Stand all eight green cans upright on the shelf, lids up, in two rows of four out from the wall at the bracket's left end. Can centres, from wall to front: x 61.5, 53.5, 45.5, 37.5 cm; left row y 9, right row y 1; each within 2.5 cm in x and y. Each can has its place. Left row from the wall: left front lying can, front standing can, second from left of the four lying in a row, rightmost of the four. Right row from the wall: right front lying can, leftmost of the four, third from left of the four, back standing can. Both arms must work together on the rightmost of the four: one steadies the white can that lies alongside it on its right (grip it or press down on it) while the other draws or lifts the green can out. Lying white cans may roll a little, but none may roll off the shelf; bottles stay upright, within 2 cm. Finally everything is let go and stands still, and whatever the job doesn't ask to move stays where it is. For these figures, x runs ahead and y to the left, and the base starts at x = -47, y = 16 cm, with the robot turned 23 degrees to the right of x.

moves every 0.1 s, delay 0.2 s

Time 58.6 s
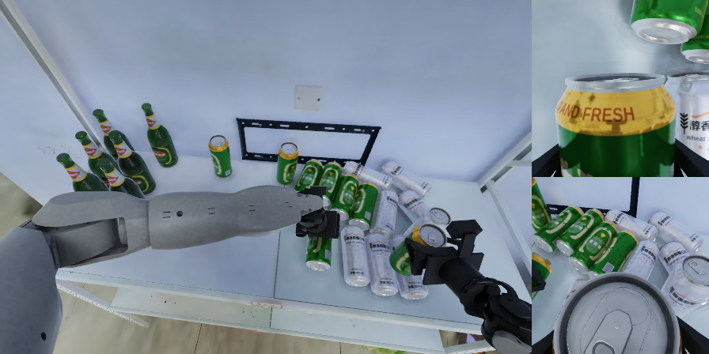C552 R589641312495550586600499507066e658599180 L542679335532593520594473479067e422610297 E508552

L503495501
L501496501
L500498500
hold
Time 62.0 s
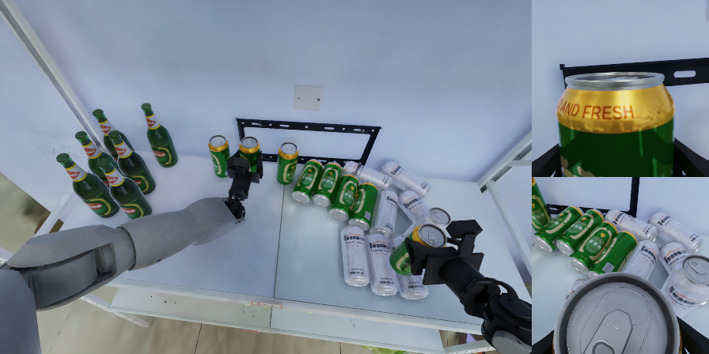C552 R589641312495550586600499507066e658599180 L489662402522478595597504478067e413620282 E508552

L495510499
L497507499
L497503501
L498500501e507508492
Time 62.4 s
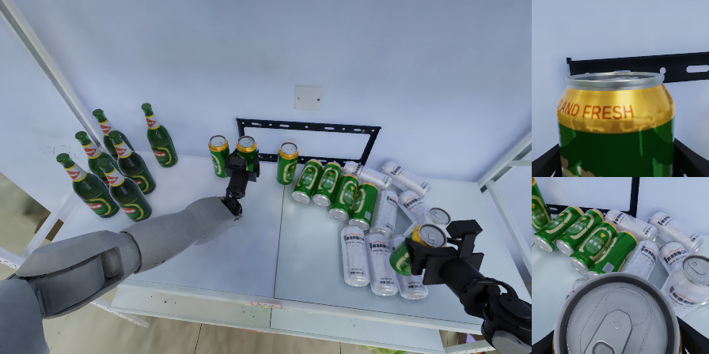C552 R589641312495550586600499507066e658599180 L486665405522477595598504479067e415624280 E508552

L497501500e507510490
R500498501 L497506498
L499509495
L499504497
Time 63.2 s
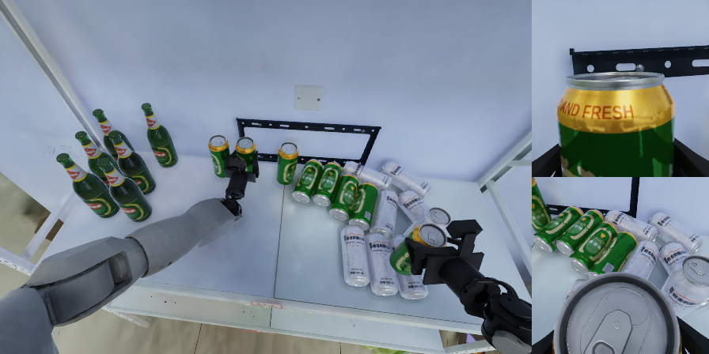C552 R589641312495550586600499507066e658599180 L486667406522476595598503479067e418627278 E508552

L500500497
hold
hold
hold
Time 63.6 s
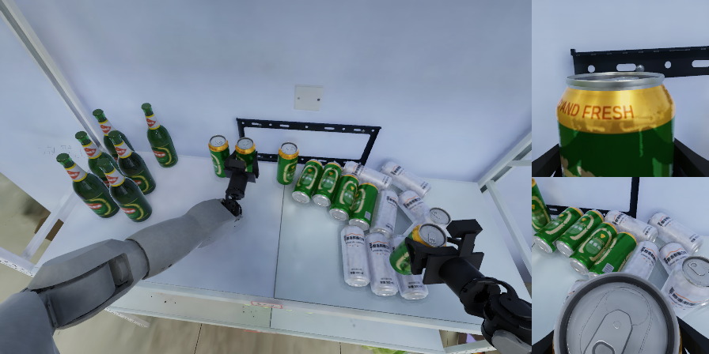C552 R589641312495550586600499507066e658599180 L486667406521475595598503479067e419628277 E508552

hold
L499499500500499500515
L499499500500499500515
L500500500500500500514
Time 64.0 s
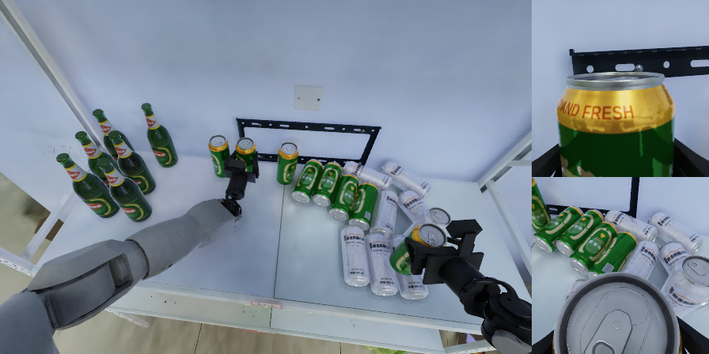C552 R589641312495550586600499507066e658599180 L486667406522475594598503478067e419628277 E508552

hold
hold
hold
hold
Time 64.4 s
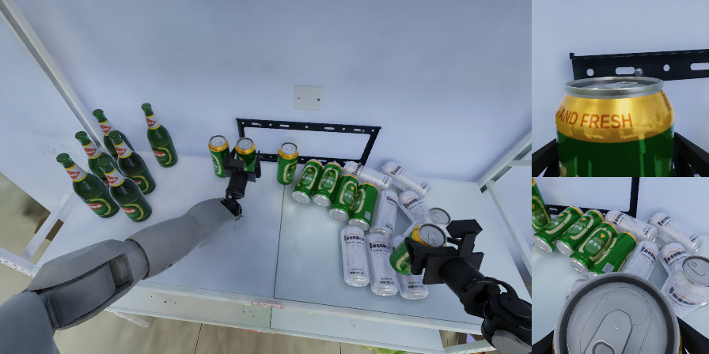C552 R589641312495550586600499507066e658600180 L486666406522474594598503479080e419628277 E508552

R487499507 L499499498
R474499513500498500490 L499498496
R464496520501496502490 L497498491
R464492523502496502490 L496497487
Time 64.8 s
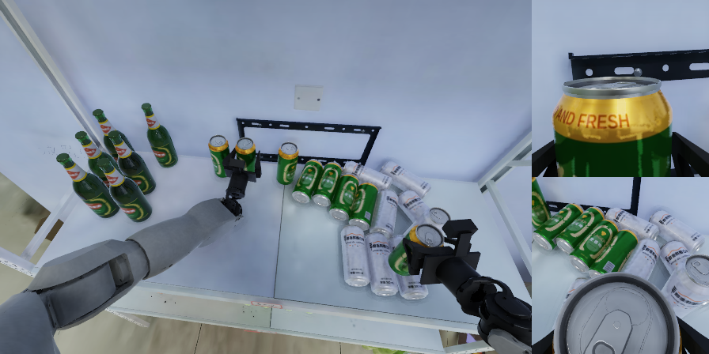C552 R586643313495552585600498507066e656603182 L486666406522474594598503478080e419628276 E508552

R468492524502497501490 L492497480e485504480
R467494522502497501490 L491498475e482505475
R467495521501496501490e471533522 L491502471
R466495521501496500490e470531522 L492504470
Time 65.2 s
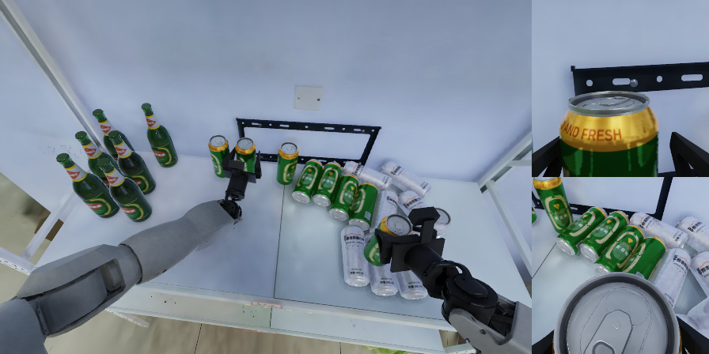C552 R572643320489552585599500513066e646618189 L486662401521472594598502478080e415629273 E508552

R465496520501497501490 L488500475497500501500
R463496519501496502490 L484497478496499501500
R465495520501496501490 L480496480496499502500e477495478
R467496521501496500490 L479498480495498502500e477495476
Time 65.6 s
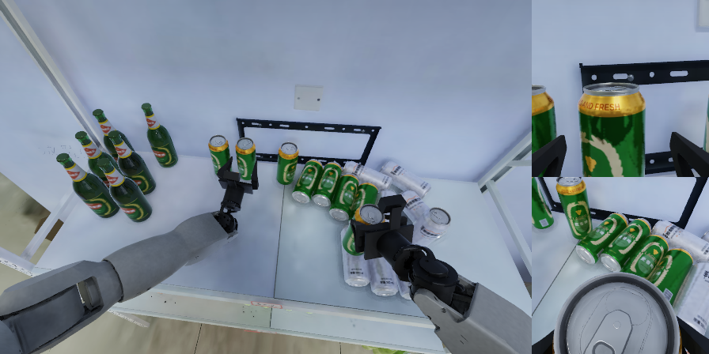C552 R559644327484552584598500518066e636630198 L483663391522475594597502478080e407629266 E508552

R466496521501497501490 L479503478494499501500
R465496520501496501490 L482505476493500501500
R464497519501496501490 L479501479494499502500
R465497520501496501490 L478498481495498502500
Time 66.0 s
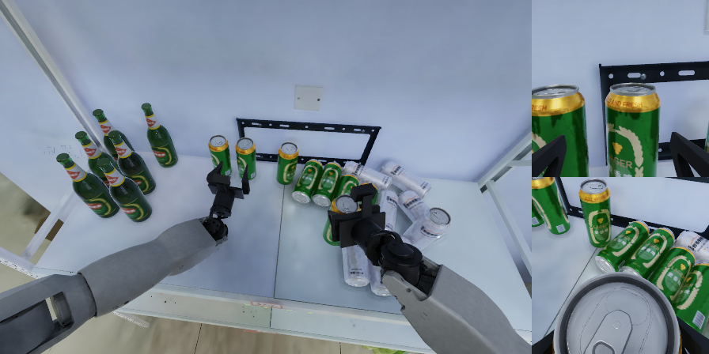C552 R547645334480552583597499523066e627637208 L476662384520481596598501480080e399627259 E508552

R465498520501496501490 L478497482495498501500e479488481
R464498519501496501490e482503531 L480498481494499501500e479488480
R464498519501496501490e483501531 L480501478494499502500
R466497520501496501490 L480503477494500502500
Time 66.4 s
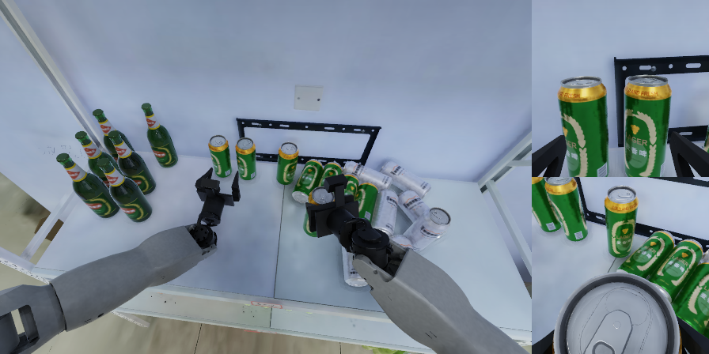C552 R534647341476552582596500529066e618641218 L469660377518487597598501482080e390622253 E508552

R468496522501497501490 L479500479494499502500
R465498521501496501490 L479499480494499502500
R462500518500495501490 L480498481494499502500
R462500518500496501490 L479499481494499501500e482483483
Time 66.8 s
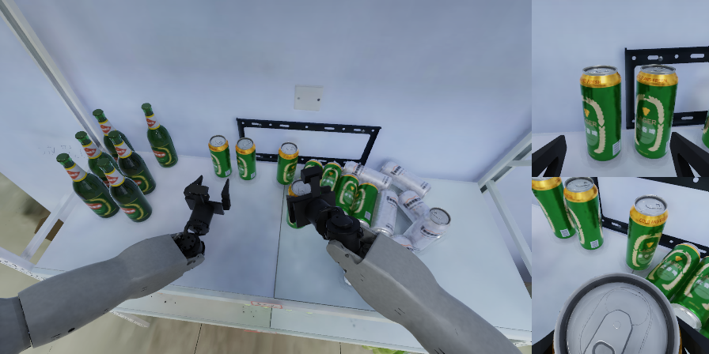C552 R522649349472552581594500533066e611642228 L463660369518495598598501482080e382617248 E508552

R464499519501496501490 L479498481495498501500e483483482
R463498519501496501490e481494529 L480501478494499502500
R464498519501496501490e481493529 L482503476493500502500
R465497520501496501490 L479500479494499502500
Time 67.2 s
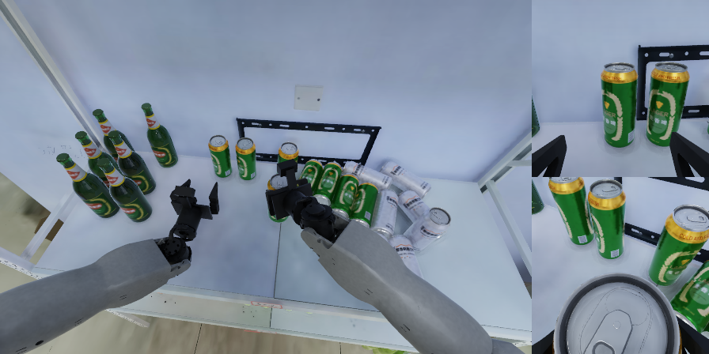C552 R508652355467552579592500539066e603643238 L455658363516501599599500484080e375610243 E508552

R465496522502496502490 L479497480495499502500
R462498519501496502490 L480497481495499502500
R461499518500496501490 L480497480494499501500e485476487
R462498518501496501490 L479498480494498501500e486476487
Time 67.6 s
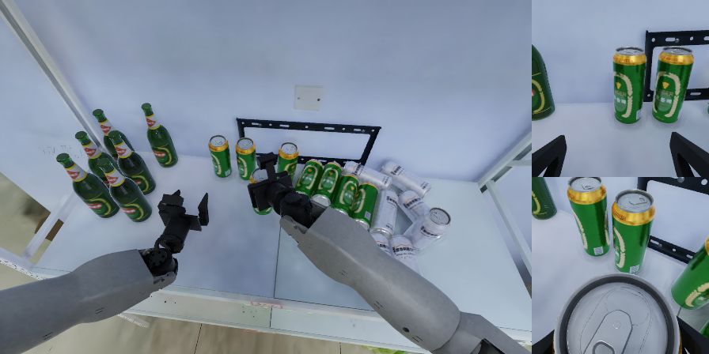C552 R496654363463552577590500543066e595641247 L449659355515508598599501485080e369602239 E508552

R462497519501495502490 L480501477494499502500
R463497519501496501490 L481503476493500502500
R463498519501496501490 L479499479494499502500
R461497518501496501490 L479496481495499502500
